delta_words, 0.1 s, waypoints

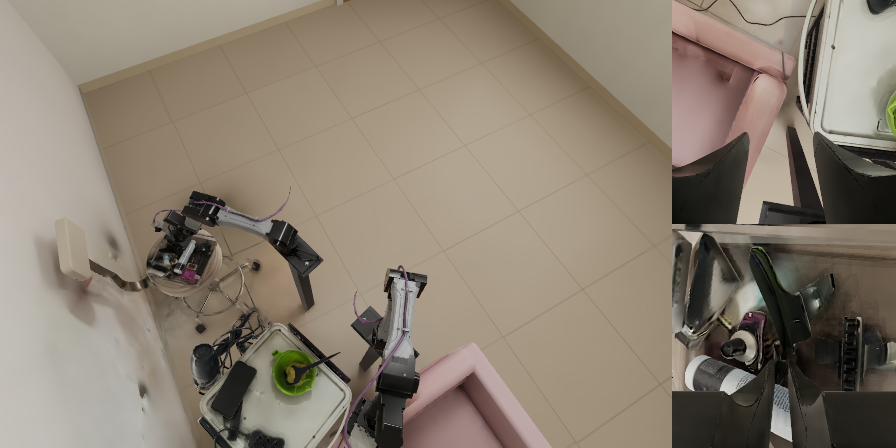R -705 1609 619, -67 70 -24, 9 40 91, 10. L 71 1097 -58, -38 76 -53, -83 -3 56, 48. Camera 1342, 0 91 42, 100 0 0

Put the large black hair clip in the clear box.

R near 1 tipaway 0 open 21 L left 10 down 5 tipaway 0 open 39
